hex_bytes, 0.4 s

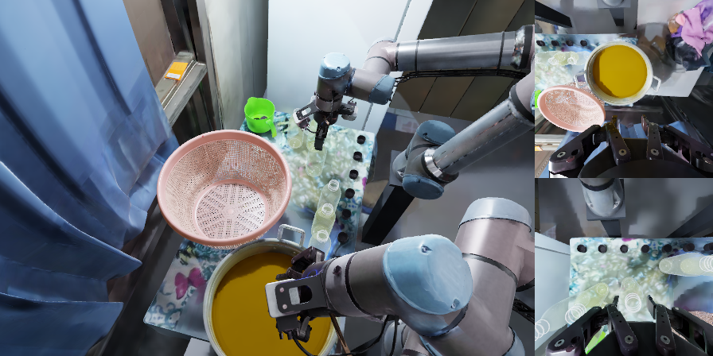R 173 859 711, 0 100 0, -29 0 -96, 56. L 19 593 146, -49 86 14, -27 0 -96, 52. Camera 1036, 0 84 55, 100 0 0

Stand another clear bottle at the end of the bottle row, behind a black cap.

7FC7FA7EE7FF7F97FFD54800800800800800800686
